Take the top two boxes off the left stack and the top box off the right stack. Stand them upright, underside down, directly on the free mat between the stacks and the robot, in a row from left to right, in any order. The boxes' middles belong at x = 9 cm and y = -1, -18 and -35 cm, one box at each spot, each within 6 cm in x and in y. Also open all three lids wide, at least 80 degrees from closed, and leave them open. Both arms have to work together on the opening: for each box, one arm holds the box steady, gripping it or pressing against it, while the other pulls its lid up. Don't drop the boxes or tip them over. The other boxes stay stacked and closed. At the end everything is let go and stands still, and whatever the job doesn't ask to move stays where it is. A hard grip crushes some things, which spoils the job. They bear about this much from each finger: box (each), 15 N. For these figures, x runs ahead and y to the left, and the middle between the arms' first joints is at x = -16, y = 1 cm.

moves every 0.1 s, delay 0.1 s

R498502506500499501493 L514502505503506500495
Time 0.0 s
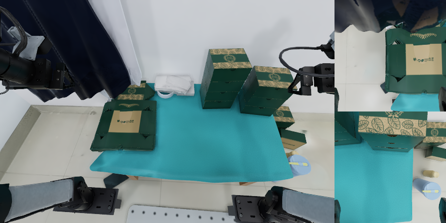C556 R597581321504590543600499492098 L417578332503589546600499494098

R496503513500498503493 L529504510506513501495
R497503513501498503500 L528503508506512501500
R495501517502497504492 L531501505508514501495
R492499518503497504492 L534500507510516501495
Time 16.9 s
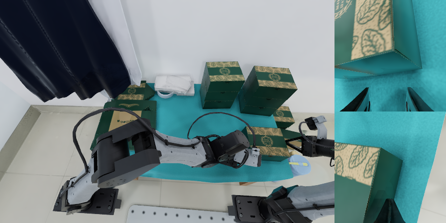C556 R613641307454575548588544516000 L569647304572564526487549414036

R533450502499502487500 L454430536504495497500
R532463502500502486500 L464446538504494497500
R531463503500502486500 L459456542504494498500
R526467507498503489500 L456474541503496501500
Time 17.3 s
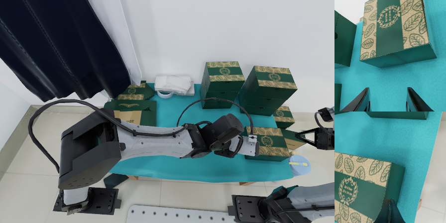C556 R615629309454574548588545516000 L561629308575561526490550414036

R528466514499504488500 L453476546502496500500
R526469518498505489500 L456473550503496498500
R522474522497506491500 L456474547503497498500
R522478525497507492500 L457476544503497498500
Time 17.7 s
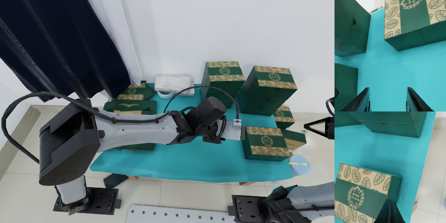C556 R619619314457575550590541516000 L551625319576560527491550414036

R522483527496508493500 L457477544503497498500
R523485528496508493500 L457477544503497498500
R523484529496508493500 L456477543503498498500
R524484530496509493500 L455478542502498498500
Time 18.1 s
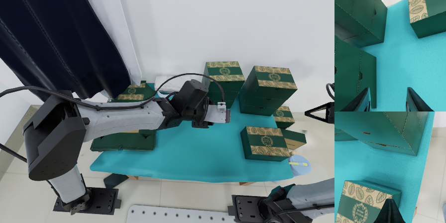C556 R620614322458576550590541514000 L544620329578557527493550414036

R524487531497508492500 L457479542502498498500
R524490532497508492500 L459479542502498498500
R524492532497508492500 L462476543503498497500
R524494533496508492500 L472473548504498497500
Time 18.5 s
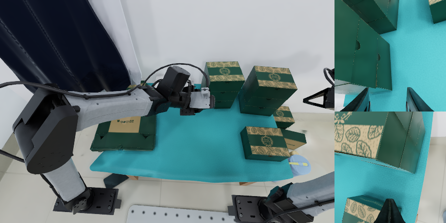C556 R621609333458575551590542511000 L534618341579556526494548413036

R524496533497507491500 L482473553505498497500
R524498532497507490500 L488482552504498498500
R524499522497507490500 L487496540502497501500
R524499519497507490500 L488500535501497502500
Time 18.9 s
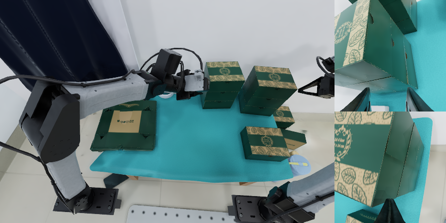C556 R621609345458575550589544510000 L532611354582551526496550414036

R525498517498506490500 L490496534502496502500
R524499518498506489500 L490494535503496501500
R523499515498505489500 L487496534502495502500
R523499513499506489500 L486497531502495502500
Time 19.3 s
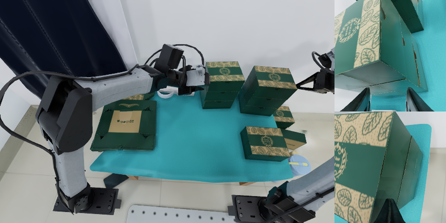C556 R621609350458576550589544509000 L534612360582551525495550414036

R524498511499506489500 L485497529502495502500
R525498510499506490500 L485496527502495502500
R525498510499505490500 L484497526502495502500
R524499510499505490500 L484497526502494502500
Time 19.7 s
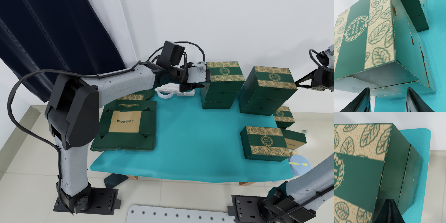C556 R621609353458576550590544508000 L536612363583551524495550414036

R522498509499505490500 L484498526501494503500
R521498506499505490500 L483498524501494503500
R522497504499505489500 L482497522502494502500
R523498503499505489500 L480497520502494502500
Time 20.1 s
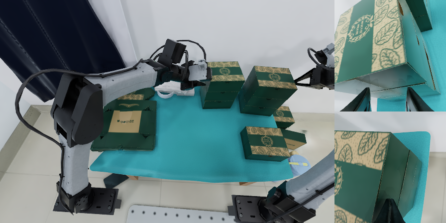C556 R622610355458576550589544508000 L537612366582551524494550414036

R523498503499505489500 L480497520502494502500
R523497503499505489500 L481497520502494502500
R523497503499505489500 L481497519502495502500
R521499502499504491500 L484497516502495502500
R516502499498504493500 L490498510502497502500
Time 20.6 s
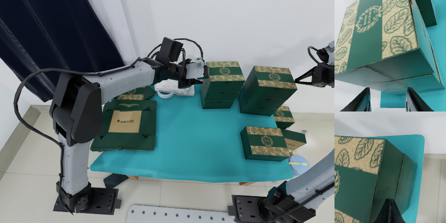C556 R623608356462577551591541507000 L534611368582551526496550414036

R512504498498503496500 L496498505
R507503498498502498500 L499498502
R504501499 L499498502
R502500499
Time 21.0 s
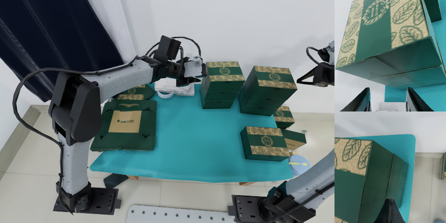C556 R626609356467580550593536505000 L532611371581552528497551414036

hold
hold
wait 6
R488502502 L512503502
R478505504 L523507504
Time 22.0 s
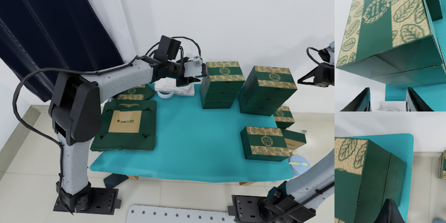C556 R627609356468580550593535504000 L532611371580552529497552415036

R474505502 L526510504499501500500
R471499500499498500500 L524516498497502501500
R475492501501497499500 L522513495496503501500
R478492501502496498500 L520508496497503500500
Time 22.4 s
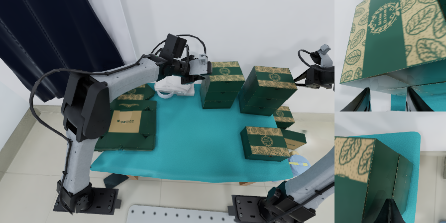C556 R622612358466580549593537504000 L538611374580552529497553415036

R478494500501496498500 L520506496498504500500
R477496500500496498500 L521508495497505500500
R476495500501495498500 L522509494497505500500
R477495500501495498500 L523510492498506500500
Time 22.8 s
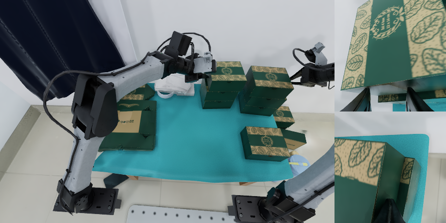C556 R618612359465580549593537507000 L542610375581552528495553415036

R482495499501497498500 L518509491498506500500
R487495498 L514509490498505499500
R490495497 L510509490498504499500
R491495496 L509509490498504500500
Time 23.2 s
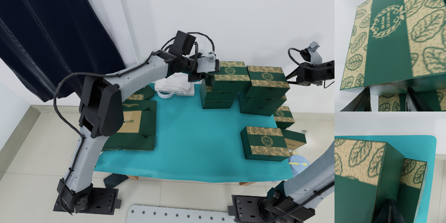C556 R615612360464580548593537509000 L545611376581552527494553415036

R491496496 L509510490497504500500
R491495496 L509510490497504500500
R492492497 L508504490498504500500
R493489498 L507497490498503500500
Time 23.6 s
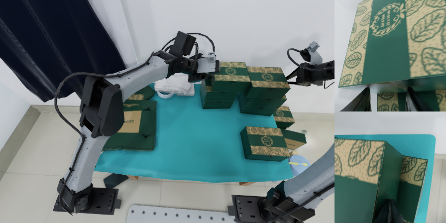C556 R615611359465580548593535509000 L545611375581552526493553415036

R493486498 L507489490499503500500
R494482498 L507482490
R495475501503498501500 L507476491501502498500
R496470503504498501500 L508472491501502497500
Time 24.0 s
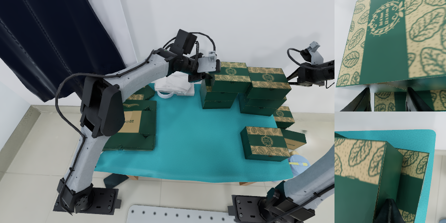C556 R614611357466582546594535507000 L545611374580554524492550414036

R496476504505498501500 L508476491501502497500
R496483505505498501500 L508480492501502497500
R495489504504498502500 L507486492501502498500
R495489503503498502500 L507487492501502498500
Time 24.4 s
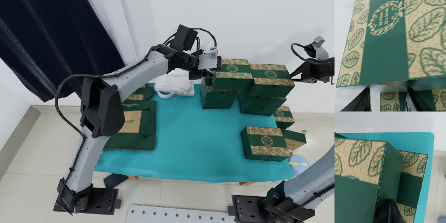C556 R614606357467582546594534507000 L545607374581554524492551414036

R495489503503498502500 L507488492501502498500
R495489504504498502500 L507488492501502498500
R495491504503498502500 L507489493
R495493503503498503500 L506491493
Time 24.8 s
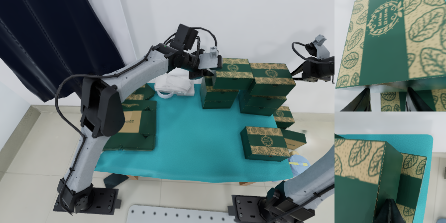C556 R614605357467582547594533508000 L546606374581554524492551414036

R495495502502498503500 L505492494
R494498501501498503500 L505494494
R494498502501498503500 L504494494
R494499502501498503500 L504494495
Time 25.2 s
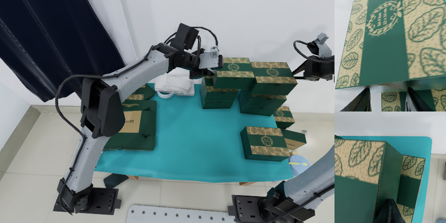C556 R615603357468581548594533508000 L546606373581554524492551414036

R494500502501498503500 L504494495
R494501502 L504494494
R495501502 L504494495
R495501501 L504495495
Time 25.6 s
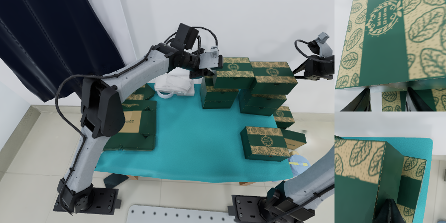C556 R615603357467581549594533509000 L546606374581554525492551414036

R495502501 L504495495
R495502501 L504495494
R495502501 L503495494
R495502501 L504495494
R495502501 L503495494
R487502489 L495495482
R478502477 L487494469500501500500
R474502470 L483494464
R472499468 L481492462500500501500
R470502466 L480497461499500502500
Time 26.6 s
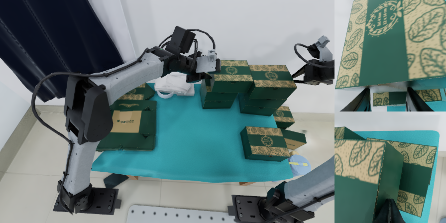C556 R610602351466580549594533510000 L541603366581554526492552415036

R471506468498499502500 L481503465498499503500
R470506468498499502500 L480505465498499503500
R468506467498499502500 L478507464498499503500
R469507469497499502500 L480508466498499503500
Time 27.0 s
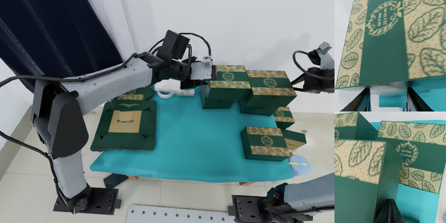C556 R605601342467580550594532510000 L535601357579555527492553415036

R469506468497499503500 L480506466
R469508466497499503500 L479507464499499502500
R470509469497499504500 L481509466498499503500
R470508468497499503500 L480508465498499503500
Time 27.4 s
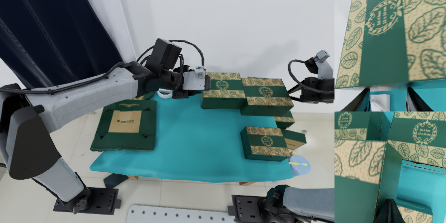C556 R596600331468580551594531511000 L527600345577557530493553416036

R468509465497499504500 L479509463497500503500
R469509467496499505500 L480511465497500503500
R467513468496499505500 L478515467497500503500
R464518469496499506500 L475521468497499504500
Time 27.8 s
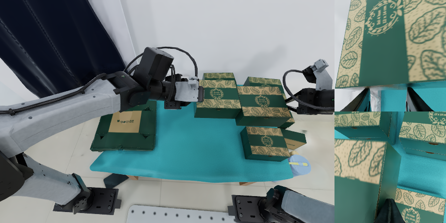C556 R589599321469580551595529512000 L519599334575558532494554416036

R466520472496499506500 L477523472497499504500
R465524478497499506500 L476527478497499504500
R462531483496499507500 L474532482497499504500
R465532485495500507500 L477532485497499504500
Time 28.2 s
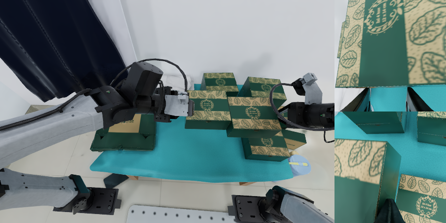C556 R580603313470581551595528512000 L510603326571562535494554416036

R465534486495500507500 L478533487497500504500
R464536488496500507500 L477534489498500503500
R466535488495500507500 L479532490498501502500
R469538489495500508500 L481534490498502502500
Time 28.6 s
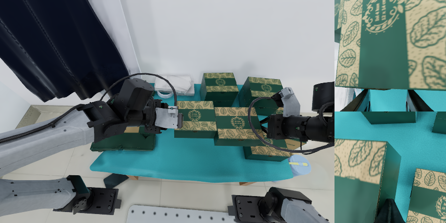C556 R573611311470581551595527513000 L502612323565566538495553416036

R471541490496500508500 L483536492498502501500
R473540490495500508500 L486534492498503501500
R479541491495500507500 L492537493498504500500
R485540494496500507500 L497535495499504498500
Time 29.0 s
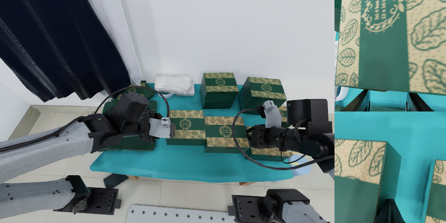C556 R565623309470581551595527512000 L495624321561569539495553415036

R487541494495499507500 L500536495497505498500
R488531493495498507500 L500530494495504499500
R488527493496498506500 L500526494495504499500
R488524495497498506500 L500523495496504498500
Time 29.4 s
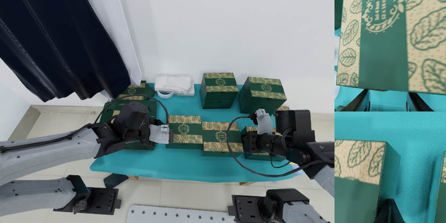C556 R565633308471581550595528511000 L494632321561568540495555416036

R488522494496498506500 L501521495496504498500
R489520494496498506500 L501519495496504498500
R489518495497498506500 L501517495496504497500
R489518495497498506500 L501516495496504497500
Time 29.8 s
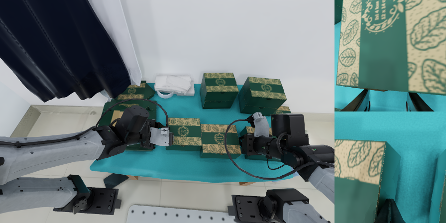C556 R565637308471581550595528510000 L494637321561568540494555416036

R489515494496497506500 L501513495496504498500
R489515494496497506500 L501513495495504498500
R489516494497497506500 L501513495496504497500
R489517494497497506500 L501514495496504497500
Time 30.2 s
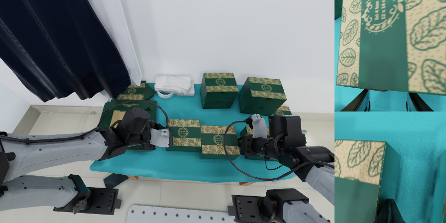C556 R565640308471582550595528510000 L494640321561568540494554416036

R489514494497497506500 L501511494496504497500
R489511494497497506500 L501508494496504497500
R489509494497497506500 L501506494496504497500
R489508494497498506500 L501506494496504497500
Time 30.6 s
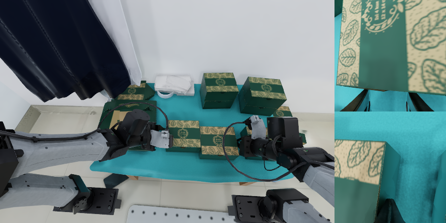C556 R565642308471582550595528510000 L494642321561568540494555416036

R489508494497498506500 L501506495496504497500
R489508494497498506500 L501506495496504497500
R489508494498498506500 L502506495496504497500
R489508494498498506500 L502506495496504497500
R489508494498497506500 L502506495496504497500
R490507494498497506500 L502505495496504497500
R490507494498497506500 L502505495496504497500
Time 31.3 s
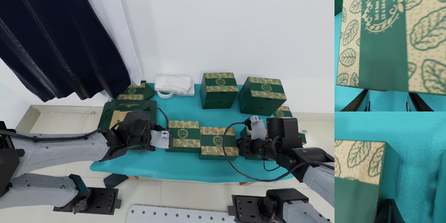C556 R564642308471582550595528510000 L494642321561568540494554416036

R490507494498497506500 L502505495496504497500
R489507494498497506500 L502505495496504497500
R489507494498497506500 L502505495496504497500
R490506495498497506500 L502505495496504497500
R490507494498497506500 L502505495496504497500
R489507495498497506500 L502504495496504497500
R489507494498497506500 L502505495496504497500
R497503497498497506500 L495502497496504497500
R504499500498497506500 L488500500496504497500
R506499500498497505500 L481500500496504497500
R508497503 L475500502498502498500
R510497506 L472503502
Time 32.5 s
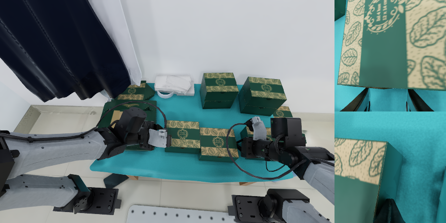C556 R564642307463581546592536512000 L493640321565567536493553415036

R513500506502502497500 L470507501498499503500
R515498506501504495500 L471505502498498504500
R517496506500505493500 L472503504499496504500
R519479508501507492500 L474486507500495504500
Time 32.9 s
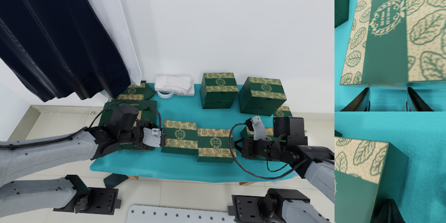C556 R561640306455578544589541518000 L491636319569565532491552415036

R521464510502508491500 L474470509500494505500
R522454509504508490500 L480452518503494504479
R523453507504508490500 L486443526505494502479
R526470502503509489500 L498460530503493503481
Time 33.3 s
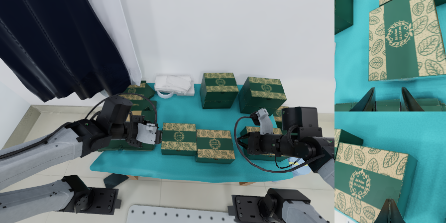C556 R560627305453578542588543518000 L488624317568567529489549413020

R529485499502509489500 L508478532501492503490
R530497495501509488500 L513494532498491505500
R531501496500508486500 L516509526493489506496
R531503497500508485500 L519514524491487505500
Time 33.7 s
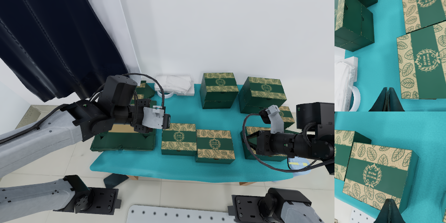C556 R562619301454578543589543518000 L497610322572564529489551415001

R532505497499508483500 L520517524490485504500
R533507497498509482500 L521519525490484504500
R535508498498509481500 L523519525490483503500
R536510498498510480500 L523519525490483503500
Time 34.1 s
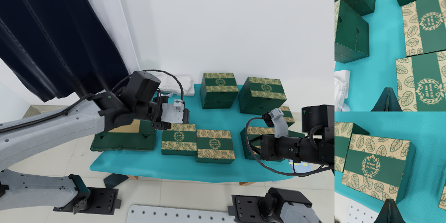C556 R563619297456580541590540518000 L511611322572566523490542410000

R536510498497510480500 L523520526489483503500
R536510497497510480500 L523520528489483503500
R536510497497510480500 L523521528490483503500
R537510497497510479500 L523522528490484503500
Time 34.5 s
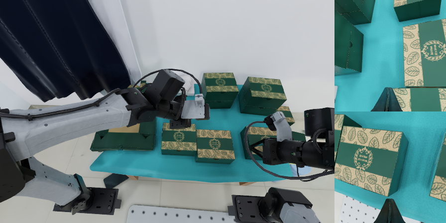C556 R565620294462583541592534517000 L525613322572567518495531405000

R537510497497510479500 L524522528490484503500
R537510497497510479500 L524522529490484504500
R536510496496510479500 L524524529490484504500
R536510496496509479500 L524525529490484504500
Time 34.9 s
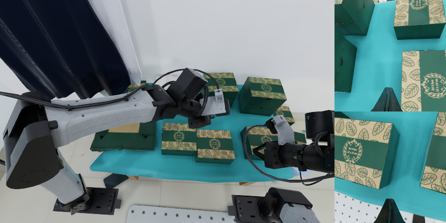C556 R568621292468586539595529515000 L538613322573566514500521402000

R536510496496509480500 L523527530490484504500
R536511495496509480500 L522530531491485505500
R536511494496509479500 L522533532492486505500
R536512493496509479500 L522535532493486506500
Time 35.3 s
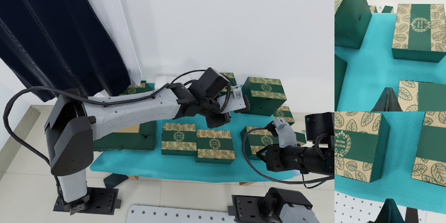C556 R571622290474589537596523513000 L553615322575566510505510401000

R536516492495509479500 L521539532495487506500
R535520491494508480500 L521541532497488506500
R535523490493508480500 L517542534499489507500
R532523490493508482500 L506538535500489508500
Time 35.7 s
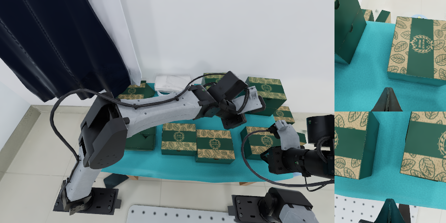C556 R574623288482591537598515511000 L568620322575565507507503400000

R531523492494508484500 L501537536501489508500
R529523494494507485500 L499534536502489507500
R528523495494507486500 L499534536502489507500
R528521496495507486500 L496537535502489508500
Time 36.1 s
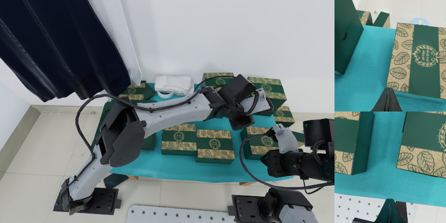C556 R575626287484592536598513512000 L575623323576565506507501400000

R528520496495508486500 L494536535502489509500
R528519496496508486500 L492535535502489509500
R528518496496508486500 L491533535503489508500
R528518496496508487500 L490533535503490508500
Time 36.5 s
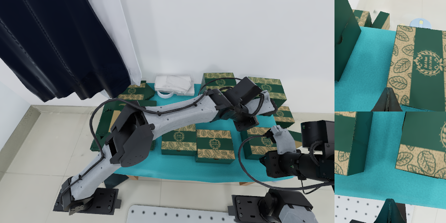C556 R575628287484592535598512512000 L579626323575566507508501400000

R528518496495508487500 L489533535502490508500
R528518496495508487500 L489534536502490508500
R527516496495508487500 L486533536502490508500
R526515495495508487500 L484532535502490508500
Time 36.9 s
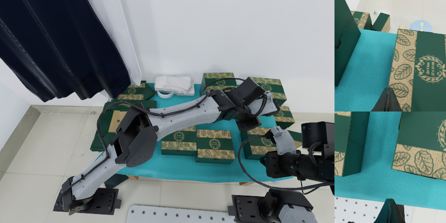C556 R576629287485592536599512512000 L581627323575566507508501400000

R526515495495508487500 L483530534502490508500
R526515495495508487500 L483529534502490508500
R526515495495508487500 L483530534502490508500
R524511496495507488500 L482531534502490508500
